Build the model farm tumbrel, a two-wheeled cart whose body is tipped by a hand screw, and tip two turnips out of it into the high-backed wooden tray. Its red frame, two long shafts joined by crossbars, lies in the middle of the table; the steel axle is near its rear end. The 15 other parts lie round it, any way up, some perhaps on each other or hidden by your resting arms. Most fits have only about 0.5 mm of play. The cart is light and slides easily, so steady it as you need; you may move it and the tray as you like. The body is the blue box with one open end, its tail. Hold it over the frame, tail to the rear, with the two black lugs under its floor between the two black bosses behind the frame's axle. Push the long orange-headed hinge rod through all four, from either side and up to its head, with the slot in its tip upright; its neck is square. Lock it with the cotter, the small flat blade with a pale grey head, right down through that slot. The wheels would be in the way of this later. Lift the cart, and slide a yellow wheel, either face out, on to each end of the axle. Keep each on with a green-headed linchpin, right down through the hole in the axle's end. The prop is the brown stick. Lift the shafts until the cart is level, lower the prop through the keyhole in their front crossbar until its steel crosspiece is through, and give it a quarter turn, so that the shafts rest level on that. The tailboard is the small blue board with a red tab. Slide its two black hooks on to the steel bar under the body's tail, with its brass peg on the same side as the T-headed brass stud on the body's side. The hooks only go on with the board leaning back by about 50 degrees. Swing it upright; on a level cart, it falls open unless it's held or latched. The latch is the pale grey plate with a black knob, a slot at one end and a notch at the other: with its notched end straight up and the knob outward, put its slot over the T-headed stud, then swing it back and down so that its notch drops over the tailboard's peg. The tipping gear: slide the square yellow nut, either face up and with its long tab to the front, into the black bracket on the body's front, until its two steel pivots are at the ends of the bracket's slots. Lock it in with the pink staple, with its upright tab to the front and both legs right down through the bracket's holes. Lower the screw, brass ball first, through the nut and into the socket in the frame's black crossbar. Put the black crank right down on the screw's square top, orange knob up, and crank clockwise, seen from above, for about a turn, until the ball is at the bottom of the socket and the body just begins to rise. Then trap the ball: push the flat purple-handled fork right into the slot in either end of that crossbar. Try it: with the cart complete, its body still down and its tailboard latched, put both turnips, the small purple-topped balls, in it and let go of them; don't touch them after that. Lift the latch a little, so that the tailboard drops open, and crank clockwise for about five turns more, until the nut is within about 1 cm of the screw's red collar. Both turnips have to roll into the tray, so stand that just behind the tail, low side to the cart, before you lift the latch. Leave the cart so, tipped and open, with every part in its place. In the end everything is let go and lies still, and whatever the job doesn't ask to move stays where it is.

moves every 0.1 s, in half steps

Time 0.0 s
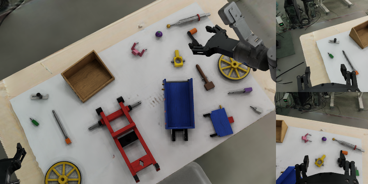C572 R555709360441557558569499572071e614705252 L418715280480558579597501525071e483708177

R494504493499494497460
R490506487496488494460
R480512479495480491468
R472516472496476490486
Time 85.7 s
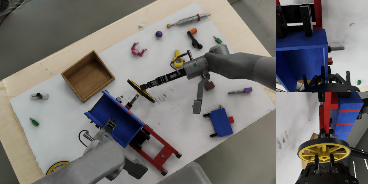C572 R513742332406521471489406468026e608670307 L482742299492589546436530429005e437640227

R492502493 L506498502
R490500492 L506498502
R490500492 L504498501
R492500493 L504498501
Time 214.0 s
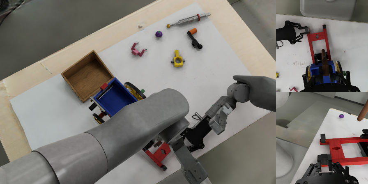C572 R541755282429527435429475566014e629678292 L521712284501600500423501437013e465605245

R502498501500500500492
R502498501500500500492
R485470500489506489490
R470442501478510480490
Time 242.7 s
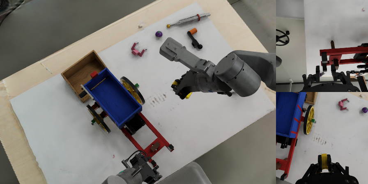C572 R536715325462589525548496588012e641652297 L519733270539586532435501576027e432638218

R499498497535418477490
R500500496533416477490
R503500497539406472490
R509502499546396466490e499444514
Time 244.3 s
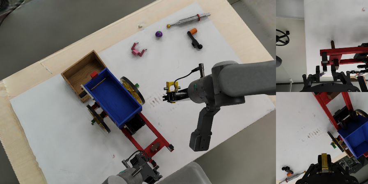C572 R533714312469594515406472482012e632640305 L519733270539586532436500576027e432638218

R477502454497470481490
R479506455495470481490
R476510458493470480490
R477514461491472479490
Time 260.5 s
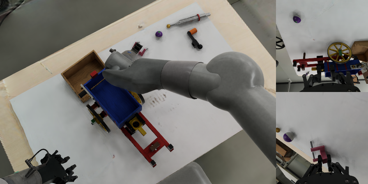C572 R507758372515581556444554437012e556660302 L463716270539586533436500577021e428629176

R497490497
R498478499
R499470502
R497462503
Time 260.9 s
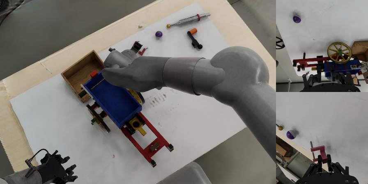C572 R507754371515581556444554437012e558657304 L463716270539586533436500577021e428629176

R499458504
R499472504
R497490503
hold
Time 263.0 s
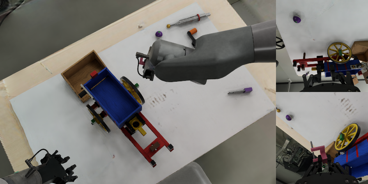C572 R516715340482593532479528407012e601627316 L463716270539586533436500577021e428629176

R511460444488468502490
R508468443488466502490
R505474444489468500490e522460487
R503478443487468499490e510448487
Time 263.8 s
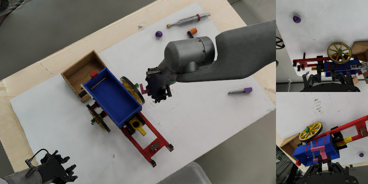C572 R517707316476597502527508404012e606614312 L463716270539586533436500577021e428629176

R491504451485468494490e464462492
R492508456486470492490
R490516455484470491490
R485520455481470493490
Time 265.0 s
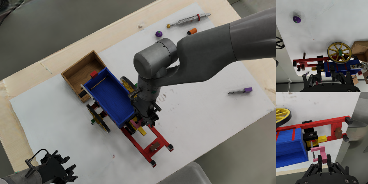C572 R512718298491595470562482424012e587615314 L463716270539586533436500577021e428629176

R498512488496496499490
R497510490
R498512493496496499490
R498512493496496499490
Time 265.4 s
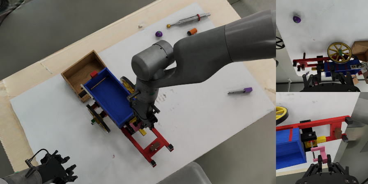C572 R511720296492594468563480425012e585617314 L463716270539586533436500577021e428629176

R500510494
R500504494
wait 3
R501502496
R504504495502498501490
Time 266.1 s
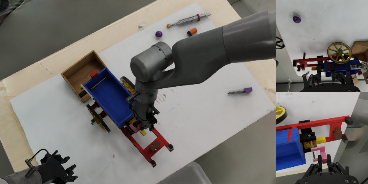C572 R511721295493594468564480426012e584617314 L463716270539586533436500577021e428629176

R504508495
R503510499
R502510501
R502508501
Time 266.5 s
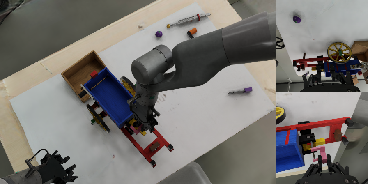C572 R511723295493594468564480426012e584618314 L463716270539586533436500577021e428629176

R500508500
R500508500
R500508500
R500508500
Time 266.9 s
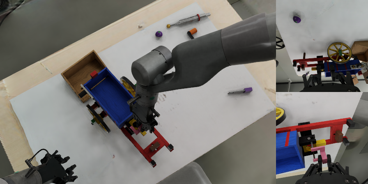C572 R511724295493594468564480426012e584619315 L463716270539586533436500577021e428629176

R500510500
R500510500e503516503
R502510501e503516503
R501510498
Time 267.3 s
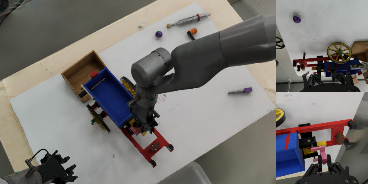C572 R511726295493595468565480426012e584621315 L463716270539586533436500577021e428629176

R500510500
R500508500
R500508500
R500510500
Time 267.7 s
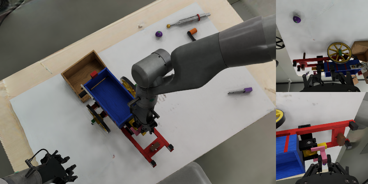C572 R511728295493594468564480426012e584622315 L463716270539586533436500577021e428629176

R502510501
R502510501
R500506500
hold
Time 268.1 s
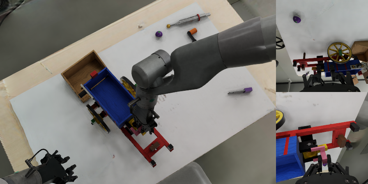C572 R511729295492594468564480426012e584623315 L463716270539586533436500577021e428629176

hold
R500500500
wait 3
R500500500500500500514
R500500500500500500509
R500500500500500500506
hold
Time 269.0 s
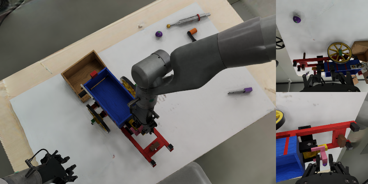C572 R511729295493594468564480426020e584623315 L463716270539586533436500577021e428629176

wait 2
R502496501
R501490503
R500480504
R502472507
R501462509
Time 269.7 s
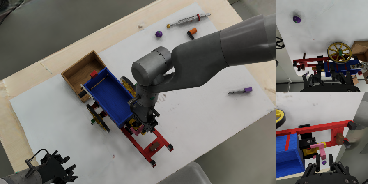C572 R512725296493594468565480426020e585621315 L463716270539586533436500577021e428629176

R500456511
R507466526506504500506
R518480542511506500506
R528490554513508499505
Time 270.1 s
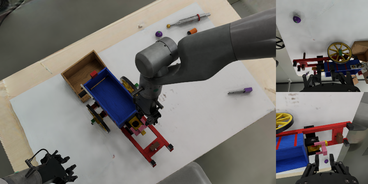C572 R514720302493596473563483424025e588616314 L463716270539586533436500577021e428629176

R533494563513510499500
R529494552511508500500
R529498552511506500500
R532500560513506501500
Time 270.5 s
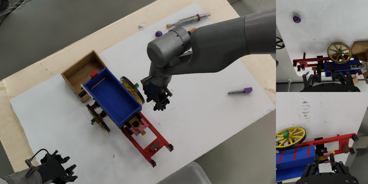C572 R521719313492598482559490420026e594615314 L463716270539586533436500577021e428629176

R536502566513508501500e539508500
R523500544507506498500e527512502
R521502539504506500500
R529506552508506501500
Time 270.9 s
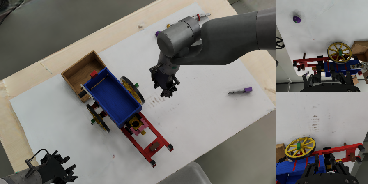C572 R526720324492599489556495417026e599616314 L463716270539586533436500577021e428629176

R537508564511508500500
R523504544508506501500
R522504543508506501500
R530508555508506501500
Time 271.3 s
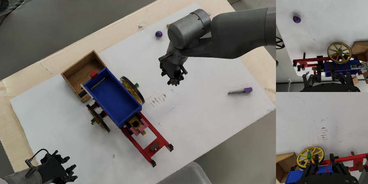C572 R532722334492600495552501415026e603616314 L463716270539586533436500577021e428629176

R537510564511508500500
R523506544506506500500
R522508541506504500500
R532512556508506501500
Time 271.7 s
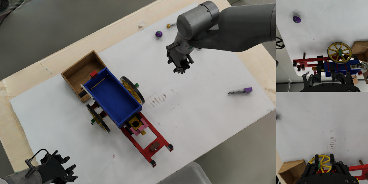C572 R538723345491600502549506413026e606617314 L463716270539586533436500577021e428629176

R538514562511508500500
R525510540506506500500
R523512539506504500500
R532514556508506501500
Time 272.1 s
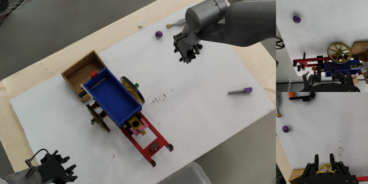C572 R543726355491599508546512412026e608619314 L463716270539586533436500577021e428629176

R538518562508508501500
R527512541506506500500
R526514538506504500500
R531518553508506501500
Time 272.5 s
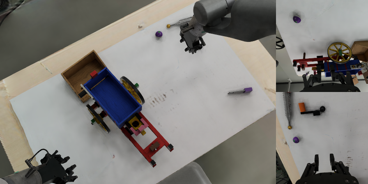C572 R549729365491599514543517411026e609621314 L463716270539586533436500577021e428629176

R538522562511508500500
R525514540506504500500
R526516538506504500500
R531520553508506501500
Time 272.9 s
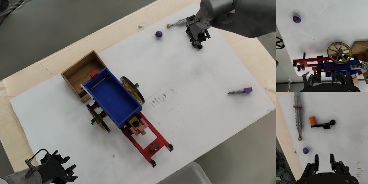C572 R554732375491597521540523411026e609624314 L463716270539586533436500577021e428629176

R537526560510508502500
R526518538506506500500
R525520536506504500500
R527524552510506502500
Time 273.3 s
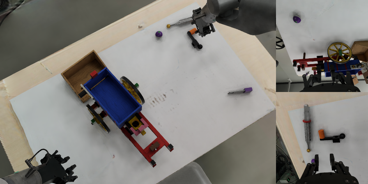C572 R560736385491596527536529411026e608628315 L463716270539586533436500577021e428629176

R533530558510508502500
R520520536506504502500
R521524534506504500500
R521528545510506502500
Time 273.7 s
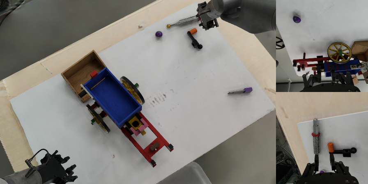C572 R565741395491594534532535412026e606634316 L463716270539586533436500577021e428629176

R524530542508506501500
R519526533506504502500
R509516521
R509514514504502501500
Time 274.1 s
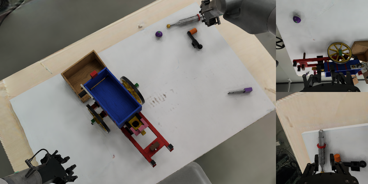C572 R568746401491592538530539413026e604639316 L463716270539586533436500577021e428629176

R506514517504502501500
R507516514504502500500
R504512512
R505510509502502501500
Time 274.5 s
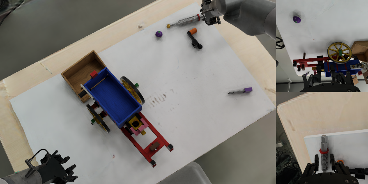C572 R570748404491591540529541414026e602642316 L463716270539586533436500577021e428629176

R503508510
R503508508502502501500
R502508507
R503508508502502501500
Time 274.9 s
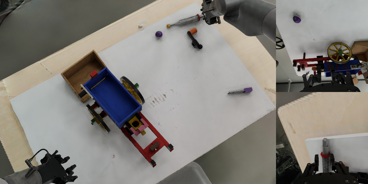C572 R571750406492591542528542414026e601644316 L463716270539586533436500577021e428629176

R500506504
hold
hold
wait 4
R497508503
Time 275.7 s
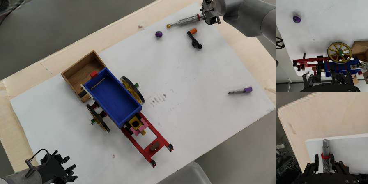C572 R571751406491590542527543414026e600646316 L463716270539586533436500577021e428629176

R496518505499500502500
R499524504
R502526505
R500524504500500500496
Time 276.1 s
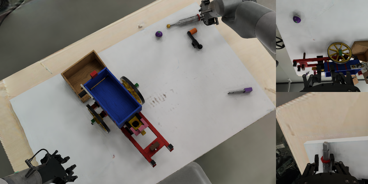C572 R570755408490590542527543414025e597651316 L463716270539586533436500577021e428629176

R499522502
R501516503
R501514503
R502510501
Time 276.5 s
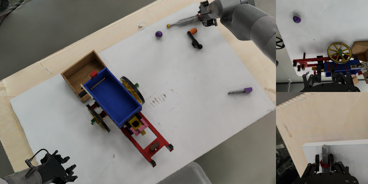C572 R570758408490590542527543414023e594655315 L463716270539586533436500577021e428629176

R501508498
R500502500500500500477
R500500500500500500477
R500500500500500500484
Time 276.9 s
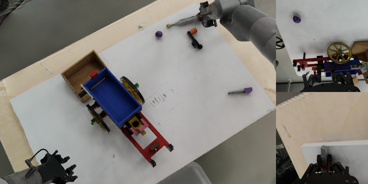C572 R570759408490590542527543414016e594655315 L463716270539586533436500577021e428629176

R500500500500500500484
R500500500500500500484
R500494500
R500488500
R504476501
R507468505
